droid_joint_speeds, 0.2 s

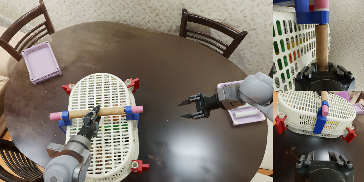R joints 5 -8 -55 113 36 -2 -51, 376 -310 260, 33 58 -74, 94 -21 26, 42. L joints 69 -69 -4 -131 -110 -16 -53, 474 -1 273, 79 -44 -43, 43 -9 90, 30. Camera 66 -25 1026, 50 -16 -85, -30 -95 0

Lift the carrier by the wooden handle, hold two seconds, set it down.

[0.00, 0.00, 0.00, 0.00, 0.00, 0.00, 0.00, 0.58, 0.13, 0.04, 0.03, 0.11, 0.02, 0.06, 0.20, 1.00]
